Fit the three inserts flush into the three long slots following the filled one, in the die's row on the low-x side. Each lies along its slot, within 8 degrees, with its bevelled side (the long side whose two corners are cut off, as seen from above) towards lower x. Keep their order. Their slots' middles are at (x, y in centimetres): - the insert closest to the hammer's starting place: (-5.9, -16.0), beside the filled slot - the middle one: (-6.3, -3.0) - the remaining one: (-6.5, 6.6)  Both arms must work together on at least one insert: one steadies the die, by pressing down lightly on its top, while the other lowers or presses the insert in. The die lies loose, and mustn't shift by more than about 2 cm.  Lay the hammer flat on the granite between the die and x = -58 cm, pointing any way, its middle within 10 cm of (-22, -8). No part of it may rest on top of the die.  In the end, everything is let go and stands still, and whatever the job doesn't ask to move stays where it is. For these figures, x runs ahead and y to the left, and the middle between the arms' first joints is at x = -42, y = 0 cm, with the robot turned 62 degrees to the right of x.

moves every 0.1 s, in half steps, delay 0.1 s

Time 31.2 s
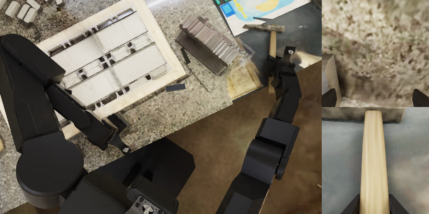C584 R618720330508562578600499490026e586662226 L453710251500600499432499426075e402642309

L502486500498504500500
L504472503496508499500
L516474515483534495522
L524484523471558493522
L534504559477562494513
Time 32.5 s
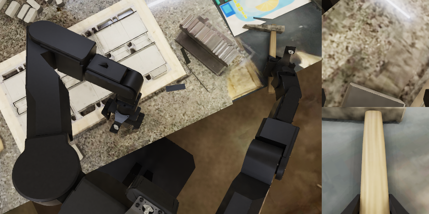C584 R618720330508562578600499490026e586662226 L464709259469579447412497547097e427636317

L495482515483554503500e603414516
L494508511495522503500
L497518504
L506514509
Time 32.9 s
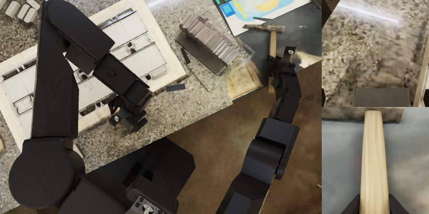C584 R618720330508562578600499490026e586662226 L463707260455574450426501567097e441625320

L507510507
L507506507
L507506507
L507506507e500510500
L507506507
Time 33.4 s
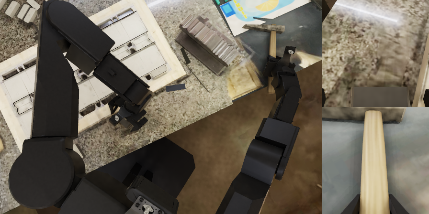C584 R618720330508562578600499490026e586662226 L463707261455574450426501568097e441626320

L508506501
L508504503
L507504505
L507502505
L507504505
L507504505
L507504505
L507504505
L507504505
L507502505
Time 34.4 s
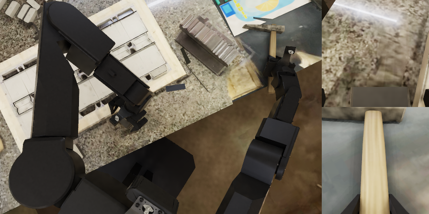C584 R618720330508562578600499490026e586662226 L463708260455574450426501567097e441626320

L506502503
hold
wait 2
L505506497
L508512491
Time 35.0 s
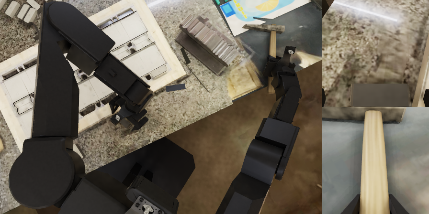C584 R618720330508562578600499490026e586662226 L464708261455574450426500567097e441627320

L509514485
L511512482
L513512484
L515512486
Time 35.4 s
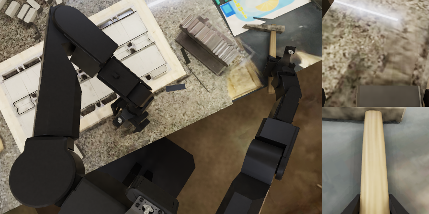C584 R618720330508562578600499490026e586662226 L465711258455574450426500567097e443631320

L510508492
L507508493
L507508493
L510510492
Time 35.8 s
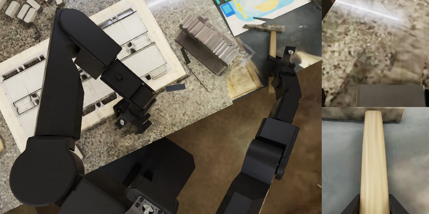C584 R618720330508562578600499490026e586662226 L467713257456574450425500567097e445633319

L510510492
L507512493
L505508495
L503502496500500500460
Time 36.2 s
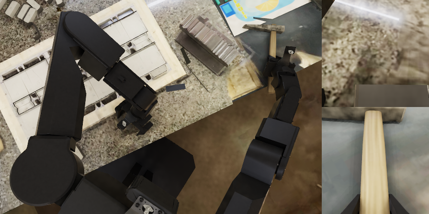C584 R618720330508562578600499490026e586662226 L468715256455574450425500567097e446635319

L502500498500500500460
L503498496500500500472
L501500496500500500490
L501500496498500500491
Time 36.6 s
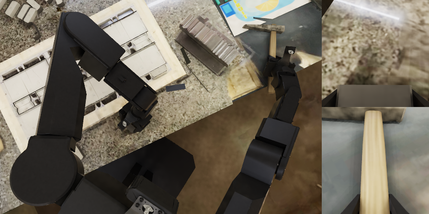C584 R618720330508562578600499490026e586662226 L468715257456575450425500566065e446636319

L501498496498500502491
hold
hold
hold
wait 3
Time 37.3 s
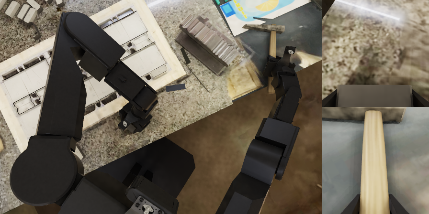C584 R618720330508562578600499490026e586662226 L468715256456574450425500566065e446636319

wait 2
L500482500
L500462502
L505468505525502476490
L508476510549504452490
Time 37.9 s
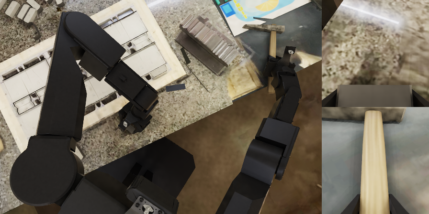C584 R618720330508562578600499490026e586662226 L470713259459581458424496565065e444637319

L498478489549506444490e431554490
L488486476547506443490e467530494
L506488503559508441490
L501490516565502444490
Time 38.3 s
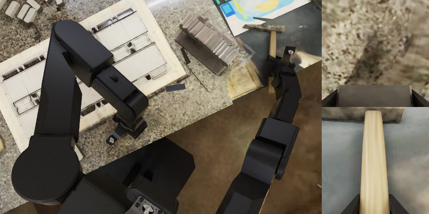C584 R618720330508562578600499490026e586662226 L473711260504600503422501563065e441642318

L484490507557506455490
L480492486543512465490
L484498485527510476490
L479508478510506492490e574490493
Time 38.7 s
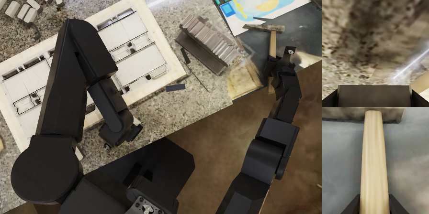C584 R618720330508562578600499490026e586662226 L471712260527591531423500564064e450643317

L492500497507510497490
L500502502505504497490
L496510499
L494514499
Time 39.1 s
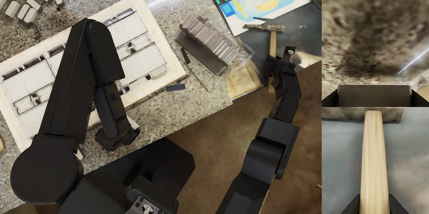C584 R618720330508562578600499490026e586662226 L472712260530590532426501567064e456643316

L494512501500498500527
L495506505502498500527
L495500505502498500519
L493502503
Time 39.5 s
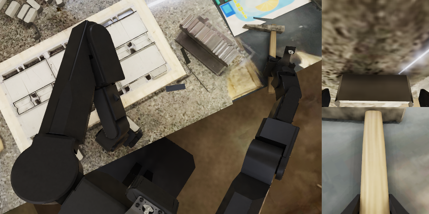C584 R618720330508562578600499490026e586662226 L472714260530590532426501567090e456645316

L493502503
L493502503
L495500505
L495500505
L495500503
L495500503
L495500503
L495478503
L495456503
L500446502492474497471
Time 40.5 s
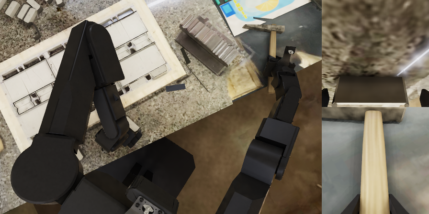C584 R618720330508562578600499490026e586662226 L471712260527591532425500566090e455643316

L500448498485450495471
L499468496480434497484
L500480500476422496500
L500488502475416494500
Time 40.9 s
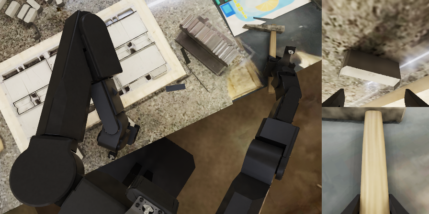C584 R618720330508562578600499490026e586662226 L470706259513595528403506523060e449636318

L499492504475416494500e382514500
L496498499472416497500e385522494
L498502502474412497500
L503500507478420496500
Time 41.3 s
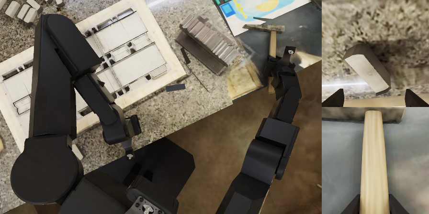C584 R618720330508562578600499490026e586662226 L470705258502599513409507460060e430637318

L499500504478424496500
L495502505486446500500
L497504504492470499500e478494496
L502510500496486499500e500494502
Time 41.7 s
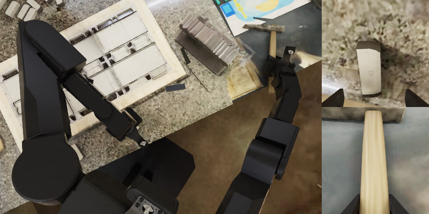C584 R618720330508562578600499490026e586662226 L470706258501600500432501426060e419639316

L495516503
L501510508
L501504506
L501498504
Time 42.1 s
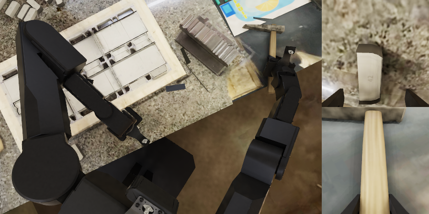C584 R618720330508562578600499490026e586662226 L469708258500600500434500425060e420639316

hold
L501498504
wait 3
L510506500
L518512499500502498500
L516522499
L506530499
L494532497
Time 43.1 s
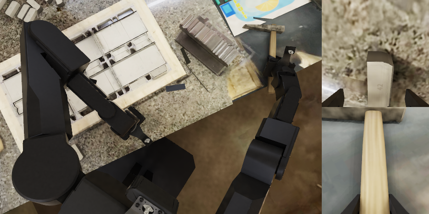C584 R618720330508562578600499490026e586662226 L472712259502600501433502426060e422641316

L497530495
L500518498500500502460
L499510496498502502460
L501504494498502502467
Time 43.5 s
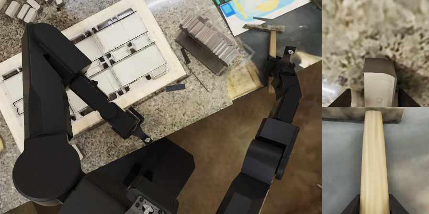C584 R618720330508562578600499490026e586662226 L472714259501600501433501426025e422643316

L500502498500500502488
L501502496500500500491
L501502496498500500492
L499502496498500502492
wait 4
L500480498
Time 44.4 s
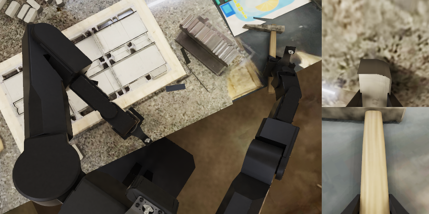C584 R618720330508562578600499490026e586662226 L471714259500600500433500426022e422642316

L500460498
L494438511501484496490
L488420522501468492490
L462444544503442494490
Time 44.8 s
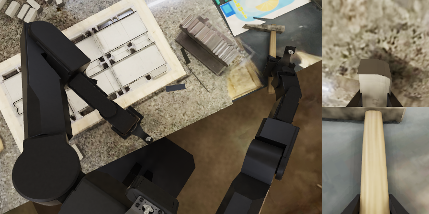C584 R618720330508562578600499490026e586662226 L469706262499600500449499414022e413637314

L448472556503422494490e380450465
L437488560500414498490e380454455
L435490556500416500490
L444488555500418498490
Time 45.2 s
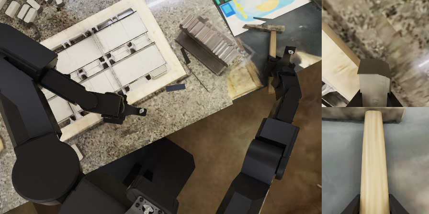C584 R618720330508562578600499490026e586662226 L459704274499600501502501400022e396629308

L444492553500420498490
L460496544502438498490
L472502532504458501490
L485506518502480500490
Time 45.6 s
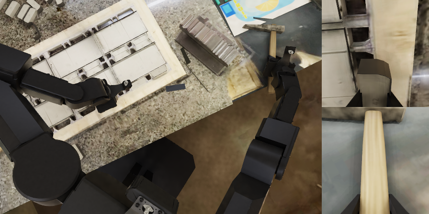C584 R618720330508562578600499490026e586662226 L450704283500600501547501411022e385625301

L493506507
L493508505
L493510505
L493512503
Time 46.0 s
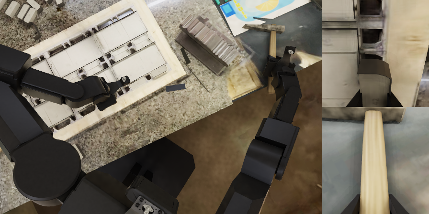C584 R618720330508562578600499490026e586662226 L450705284500600501548500412022e384625301

L496512501
L496512499
L496512497
L496508499
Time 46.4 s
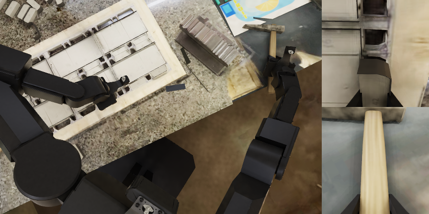C584 R618720330508562578600499490026e586662226 L449707284500600501549501413022e384625301

L498504498
hold
hold
L501506496
L501512494
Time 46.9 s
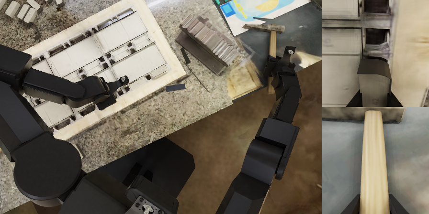C584 R618720330508562578600499490026e586662226 L449709284500600501549501413022e384626301

L501510492
L501504496
hold
hold
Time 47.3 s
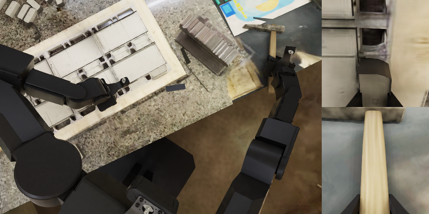C584 R618720330508562578600499490026e586662226 L449709283500600501549501413022e385627301

hold
L500502502
L500504502
L498506502
L498508500
L498508500
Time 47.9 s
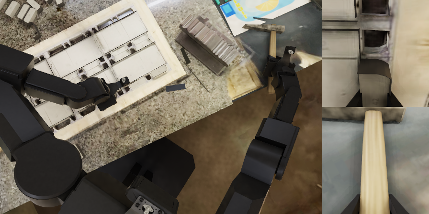C584 R618720330508562578600499490026e586662226 L449710284500600501549501413022e385627301

L500508500
L500506500
L500504498
hold
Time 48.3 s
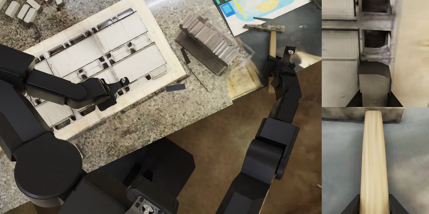C584 R618720330508562578600499490026e586662226 L449711284500600501549501413022e385627301

hold
L502498500500500500514
L502496500500500500509
L502490500500500500506
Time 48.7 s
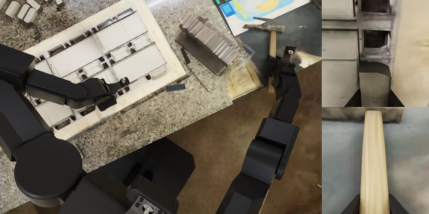C584 R618720330508562578600499490026e586662226 L449711284500600501549501413031e385627301

L502486500
L504486501500500498479
L504486501500500498479
L506494501501500496491
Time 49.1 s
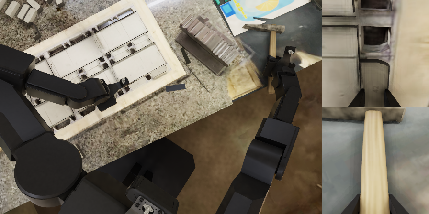C584 R618720330508562578600499490026e586662226 L448711283498600500549501413007e385627301

L508500501
hold
L500502500
L500508500
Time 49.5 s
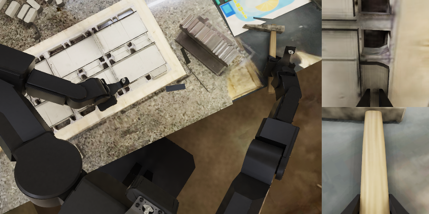C584 R618720330508562578600499490026e586662226 L449712284501600501549501413008e385628301

L500508500
L500510500
L500514500
L498514500
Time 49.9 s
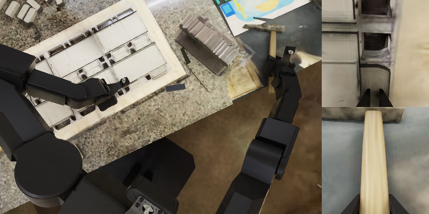C584 R618720330508562578600499490026e586662226 L449712284501600502549501413008e385628301

L500500500500500500500
hold
L500498500
L500496500
hold
R501480494 L502476500
R502460488 L502454500
R506424479506500499490 L475442481503526492540
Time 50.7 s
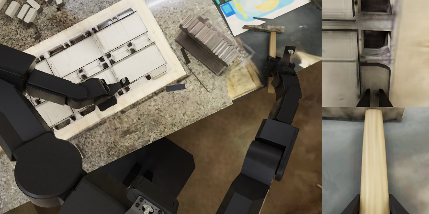C584 R617720328507564576600500491026e587665222 L448711284499600500549501413008e382625298

R510386477509500497490 L444438460504550487540
R511354484515498495490 L394462433501560492536
R511326498519498493490 L390482424502572490517
R503308507524496492490 L397492403497574493507
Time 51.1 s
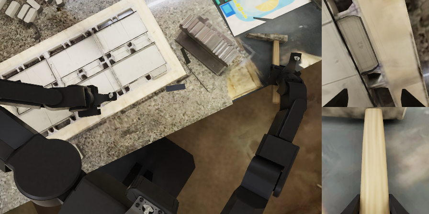C584 R619710317507570571599501488026e590672210 L435703273511599502499502400058e368612283

R498316500522496492490 L407498396497574495500
R483342479517492495490 L440496378491576494500
R470360462515488495490 L465492366489576494500e509478506
R434390448515468495490 L492486359485572491500e523508543
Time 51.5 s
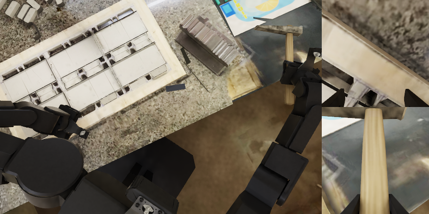C584 R615688311504568573600501493026e593673202 L419704254513599497442505419058e362603271

R405410439517452495490 L501486354481564495500
R394434433515450495490e500524443 L516490399485546491500
R394448431513454496490e497522447 L515492427485526493500
R392452434514456498490 L509500471496512497500
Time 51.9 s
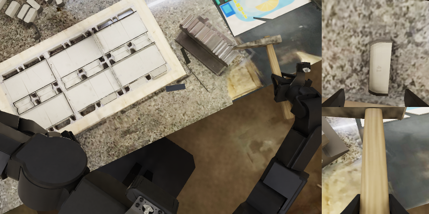C584 R595683297478566572596504526026e594677190 L418705234511598484417500444058e366609281

R388452434513452494490 L511506482
R383462437511452494490 L515510495
R376472442511450496490 L505512495
R370480445509448497490e518482481 L498510500
